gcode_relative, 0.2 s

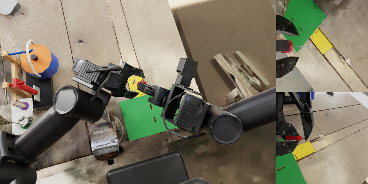R 409 -55 127, 56 32 -77, -33 -76 -56, 10. L 426 -43 113, -1 -51 -86, 76 -56 32, 55. Camera 206 16 890, 24 -6 -97, -26 -97 0

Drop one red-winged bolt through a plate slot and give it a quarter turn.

T1 G91 G1 X0.0 Y0.0 Z0.0 A0.0 B0.0 C0.0 S0.0
T2 G91 G1 X-0.7 Y15.3 Z23.6 A0.1 B-0.3 C-0.4 S54.8
